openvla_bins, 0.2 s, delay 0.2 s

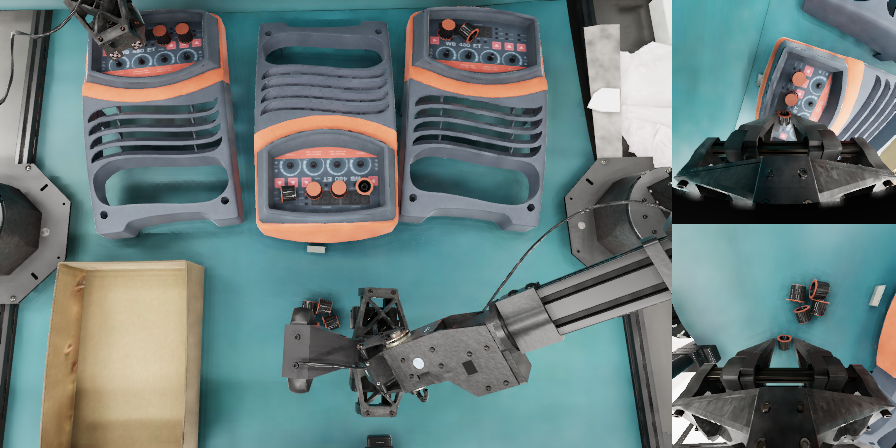R 40 169 641, -15 19 97, 4 -98 20, 31. L -287 -271 647, 9 16 98, 42 89 -18, 19. Camera 675, 1 -20 -98

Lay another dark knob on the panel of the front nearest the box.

128 128 128 128 128 128 23 129 128 128 128 128 128 123
